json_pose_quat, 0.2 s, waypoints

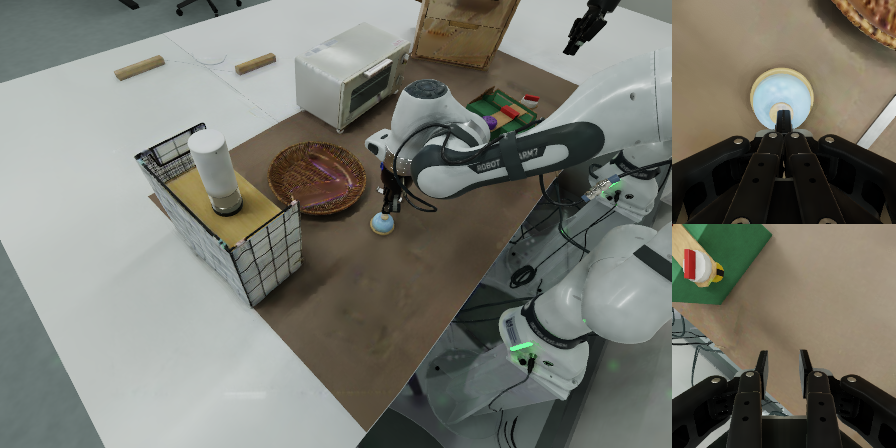R 381 -318 252, -2 42 -91, 51 -77 -37, 28. L 461 469 68, 0 0 -100, 66 -75 0, 0. Camera 241 956 716, 35 -45 -82, -73 -68 6
{"right": {"position": [0.381, -0.318, 0.252], "rotation": [0.210, -0.940, -0.263, -0.048], "gripper": 0.028}, "left": {"position": [0.461, 0.469, 0.068], "rotation": [0.001, -0.936, -0.351, -0.001], "gripper": 0.000}}

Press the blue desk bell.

{"left": {"rotation": [0.002, -0.936, -0.351, -0.001]}}
